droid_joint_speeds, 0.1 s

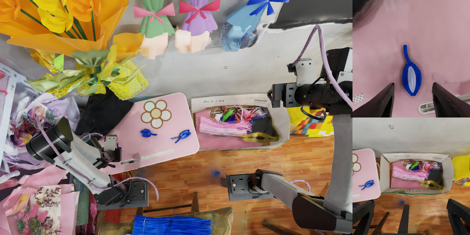R joints -12 75 90 -78 -6 -12, 281 -318 492, 46 0 -89, 2 -100 0, 90. L joints 33 133 17 40 11 35, 192 360 49, 31 -3 -95, -7 -100 1, 46. Camera 59 36 1029, 29 -1 -96, -6 -100 -1

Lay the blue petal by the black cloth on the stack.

[0.00, 0.00, 0.00, 0.00, 0.00, 0.00, 0.00, 0.01, 0.36, 0.10, 0.25, 0.00, 0.02, 0.48]
